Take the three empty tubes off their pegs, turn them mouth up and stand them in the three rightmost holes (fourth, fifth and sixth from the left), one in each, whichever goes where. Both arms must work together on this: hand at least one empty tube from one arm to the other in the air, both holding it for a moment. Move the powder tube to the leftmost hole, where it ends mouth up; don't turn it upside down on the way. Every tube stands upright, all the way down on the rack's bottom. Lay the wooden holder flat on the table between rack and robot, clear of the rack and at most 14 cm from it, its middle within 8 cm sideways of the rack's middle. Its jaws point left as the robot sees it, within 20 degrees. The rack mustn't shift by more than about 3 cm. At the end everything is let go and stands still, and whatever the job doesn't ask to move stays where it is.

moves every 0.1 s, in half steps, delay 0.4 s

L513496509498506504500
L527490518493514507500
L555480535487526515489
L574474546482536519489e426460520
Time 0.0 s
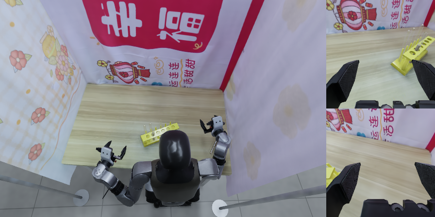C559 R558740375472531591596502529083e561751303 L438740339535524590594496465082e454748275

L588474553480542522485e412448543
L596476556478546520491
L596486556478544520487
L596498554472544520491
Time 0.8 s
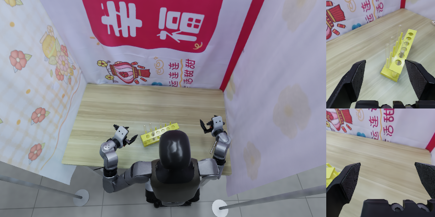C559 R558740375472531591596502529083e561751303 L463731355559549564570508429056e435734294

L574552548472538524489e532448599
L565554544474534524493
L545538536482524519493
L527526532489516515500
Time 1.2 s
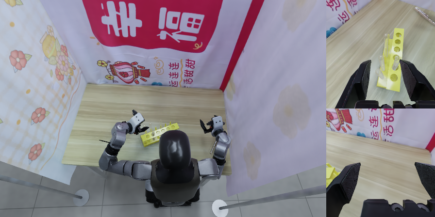C559 R558740375472531591596502529083e561751303 L477733364566563541549506413042e432724312

L508512521495506508500
L503498516
L499488512
L499484512506498499500
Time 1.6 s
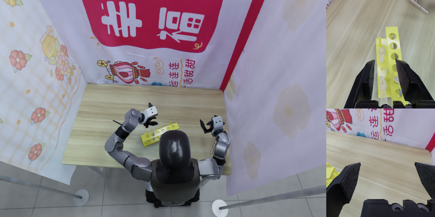C559 R558740375472531591596502529083e561751303 L489741370564575517529498404031e438718327

L501482510506498499500
L501482510506498499500
L501484510506498499500
L499488508
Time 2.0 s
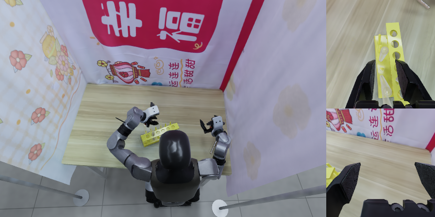C559 R558740375472531591596502529083e561751303 L490744371562577513527495404030e440717330

L500494504
L500496502
hold
hold
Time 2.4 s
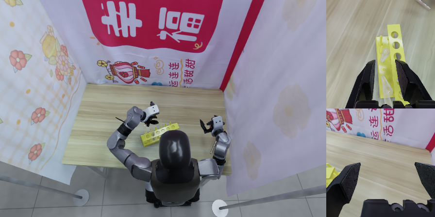C559 R558740375472531591596502529083e561751303 L490742372562577515528497404030e440717330

hold
hold
L510510501
L518520503
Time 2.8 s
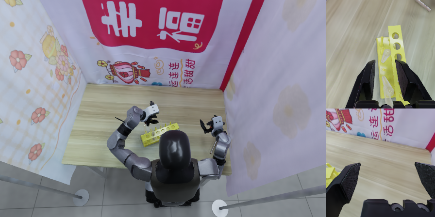C559 R558740375472531591596502529083e561751303 L490742372562577516528498404030e440717330

L522528504
L518530503
L512528503
L510524503
L506520500
L506518500
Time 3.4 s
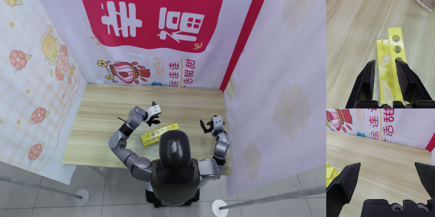C559 R558740375472531591596502529083e561751303 L493744373563576516527498404030e442719331

L504516500
L506516500
L506516500
L504516498
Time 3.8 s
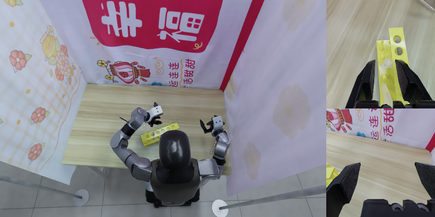C559 R558740375472531591596502529083e561751303 L495747373563576516528498404030e443720331

L502512498498500502478
L502510498498502502478
L502508498498502502489
L502508498498500500495
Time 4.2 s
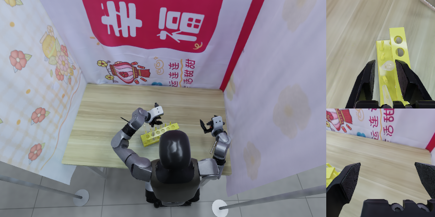C559 R558740375472531591596502529083e561751303 L495748374563576516528498404030e444721332

L500508496498500500495
L500506498498500500495
L500506496
L500506496
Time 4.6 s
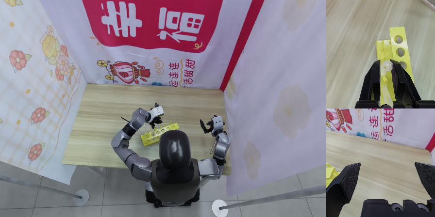C559 R558740375472531591596502529083e561751303 L496749374562576516527498404014e444722332

L500506496
L500506496
L500506498
L500504498
L500506498
L498506498
L498504498
L498486498
L498470496
L498446498
L500426500
L502416502
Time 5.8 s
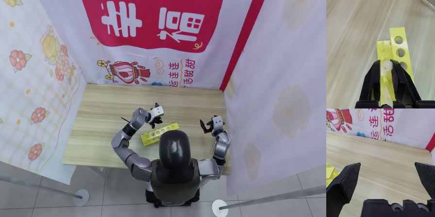C559 R558740375472531591596502529083e561751303 L496749374563576516527498404014e444721332

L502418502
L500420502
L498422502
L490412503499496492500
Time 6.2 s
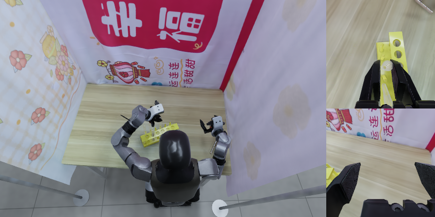C559 R558740375472531591596502529083e561751303 L496742374561577515528497404014e445717334

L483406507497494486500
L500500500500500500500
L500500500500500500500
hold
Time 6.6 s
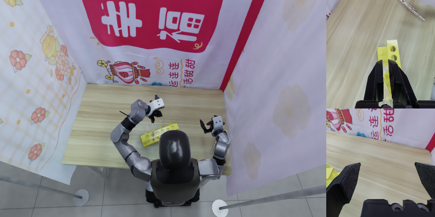C559 R558740375472531591596502529083e561751303 L496728374562577516527498404007e446709336

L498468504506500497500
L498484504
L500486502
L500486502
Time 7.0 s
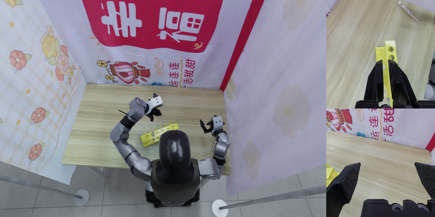C559 R558740375472531591596502529083e561751303 L495726374563577514528494404007e446706336

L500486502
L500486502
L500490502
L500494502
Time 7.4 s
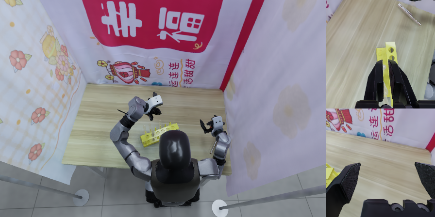C559 R558740375472531591596502529083e561751303 L495724374563576514529494404007e446705336

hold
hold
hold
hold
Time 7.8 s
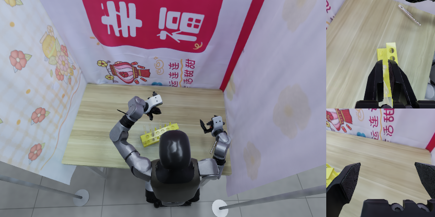C559 R558740375472531591596502529083e561751303 L495723374563576515528496404007e446705336

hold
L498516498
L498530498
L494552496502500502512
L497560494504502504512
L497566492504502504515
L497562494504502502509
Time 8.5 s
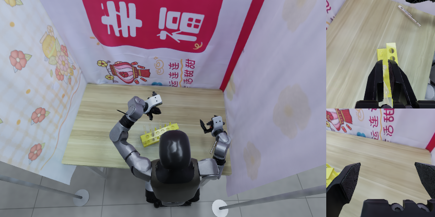C559 R558740375472531591596502529083e561751303 L494724374564575515529495404007e445706335

L498540496504502502505
L500534498
L502536498
L502536498
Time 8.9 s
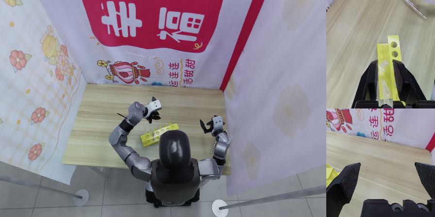C559 R558740375472531591596502529083e561751303 L493735373562577515529495405023e443712333

L506526500
L508522503
L510524501
L508522501
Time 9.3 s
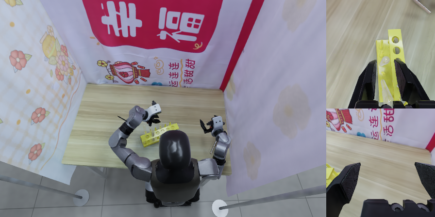C559 R558740375472531591596502529083e561751303 L492743372562577515529496404026e442717332

L506520500
L506518500
L506516500
L506516500
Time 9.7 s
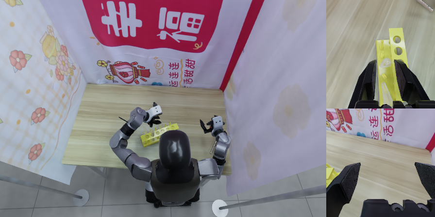C559 R558740375472531591596502529083e561751303 L494746373562576516529497404026e443720331

L506516500
L504514498
L502512498500502502481
L502510498500502502481
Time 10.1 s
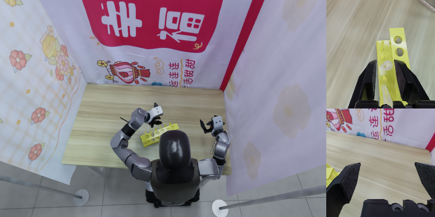C559 R558740375472531591596502529083e561751303 L495748373562576516528497404026e443721331

L502508498500502502490
L500508498500500502495
L500508498500500502495
L500508498500500502495
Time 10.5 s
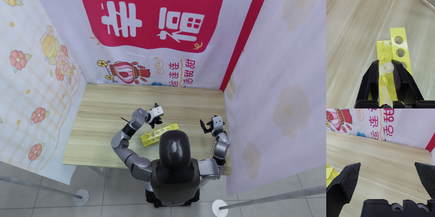C559 R558740375472531591596502529083e561751303 L495749374562576516528497404016e444721332

L500508498
L500508498
L498506498
L498506498
L498506498
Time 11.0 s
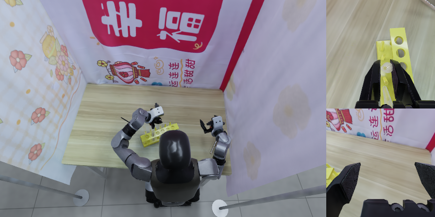C559 R558740375472531591596502529083e561751303 L496749374562576516528498404014e444721332

L498506498
L498506498
L498506498
L498506498
L498490498
L498474498
L498456496
L502438498
L502430500
L502430498
L500432498
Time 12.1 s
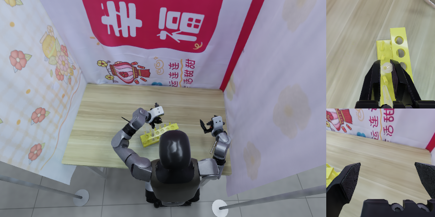C559 R558740375472531591596502529083e561751303 L495748374561578517529498404014e444720332

L500434498
L500434498
L500434500
L488422503495496488490
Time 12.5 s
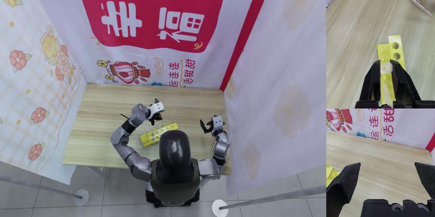C559 R558740375472531591596502529083e561751303 L495737374560578517528499404014e445714335

L479410506492494479490
L476404518485486461490
L480404528482482446490
L491426539477478434490
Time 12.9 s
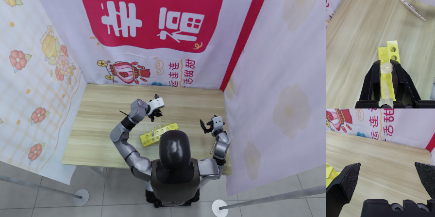C559 R558740375472531591596502529083e561751303 L496726374561577517528499404013e446707336

L502440546480478430490e507504507
L508454549480476428490e511514509
L510452549480476428490
L512452549480478426490
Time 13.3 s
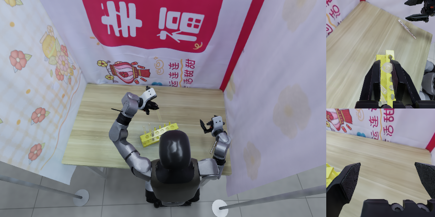C559 R558740375472531591596502529083e561751303 L491713379574565518537483409013e446702336

L508448551480476426490
L506450551480476426490
L506446551482476426490
L504444550484476426490
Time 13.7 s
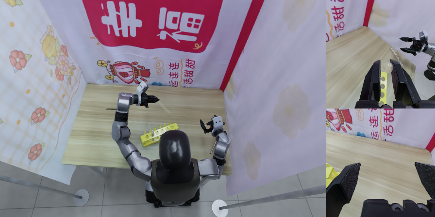C559 R558740375472531591596502529083e561751303 L492708388590535525540455420013e448705338

L502442550484474426490
L500444546486476433490
L499438542489478435490
L493446532494482449490
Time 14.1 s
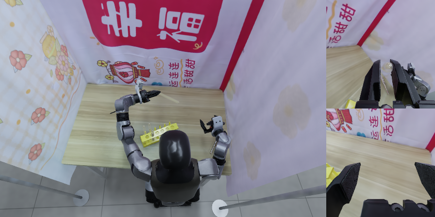C559 R558740375472531591596502529083e561751303 L494705398592503538529429436013e453711340

L492452521499488462490
L491458509506492478490
L496464500507498489490
L500470494506500495490
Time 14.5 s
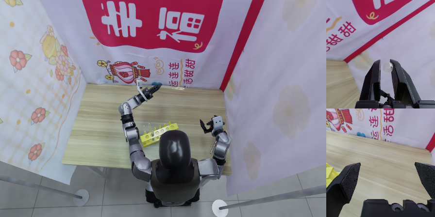C559 R558740375472531591596502529083e561751303 L496702407580476555507413451013e458719341

L501470492508502497490
L501468492510502495490
L503472492510502497490
L502478494506502499490
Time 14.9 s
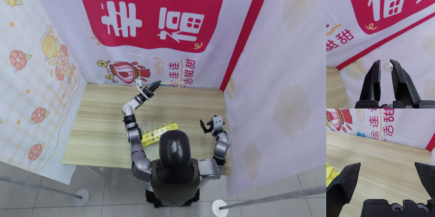C559 R558740375472531591596502529083e561751303 L494700409576471559503412453013e460721341

L502484496
L502490498
hold
hold
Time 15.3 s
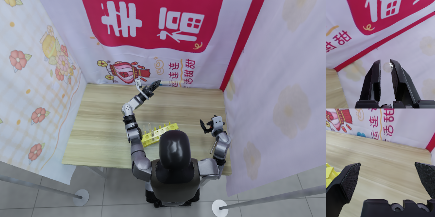C559 R558740375472531591596502529083e561751303 L494698409575469558502413451013e460721341

hold
hold
hold
hold
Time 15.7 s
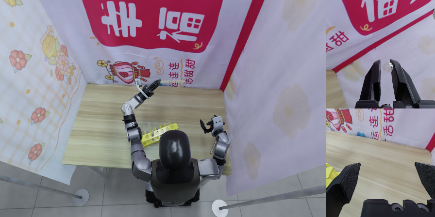C559 R558740375472531591596502529083e561751303 L495696409576468557501414449013e460720342

R496498502e500500502
R487494509504496504500e498500506
R472488518507490511500e493502511
R456478526515484517500e489502517
R443466533518480524500e486502523
R433454539524478530500e484500527
R426440540525476538500e481498533
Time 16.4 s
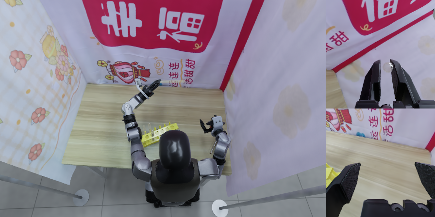C559 R558740375471530591596502529083e561751304 L495696409576468557501414449013e460720342

R423430538528474546500e477498534
R425416536528476554500e475496538
R433408533527478562500e473494538
R441400529524478570500e473492540
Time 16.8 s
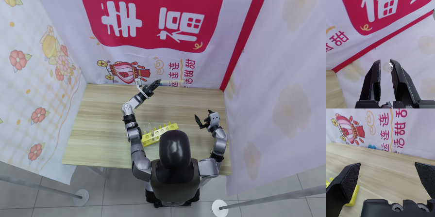C559 R549734381459515590591512540083e559751308 L495696409576468557501414449013e460720342

R454402528518480576500e471490538
R467406529511482579500e471488538
R479414530503482581500e471486538
R487428533497482580500e471486536
